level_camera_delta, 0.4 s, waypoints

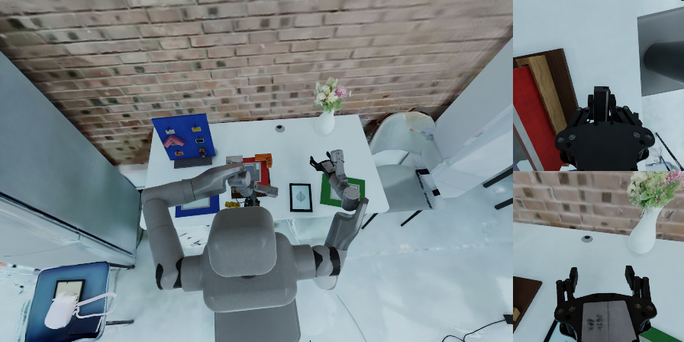R 271 1000 607, -28 28 92, 96 -1 29, 70. L -20 1172 462, 25 97 -1, -9 2 -100, 22. Camera 1220, -1 88 47, 100 1 0

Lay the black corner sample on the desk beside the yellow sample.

L506524496498499500478
